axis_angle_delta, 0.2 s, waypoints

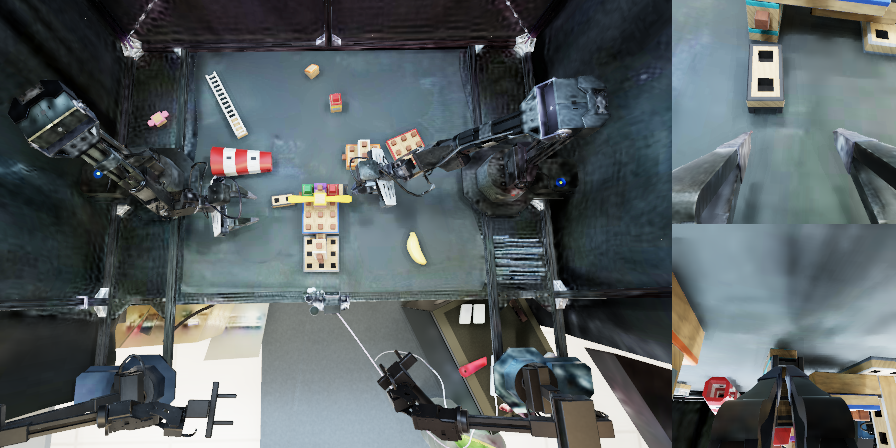R -30 -67 46, -13 70 -70, -98 -20 -1, 3. L -78 207 45, 7 -84 -53, -99 -13 8, 54. Camera -310 -5 1035, 19 -1 -98, -1 -100 1

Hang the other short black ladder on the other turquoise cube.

right position: 0.0 0.0 0.0; gripper: 0.2
left position: 1.1 -0.2 -0.7; rotation: 0.01 -1.00 -0.06 3.5; gripper: 5.4
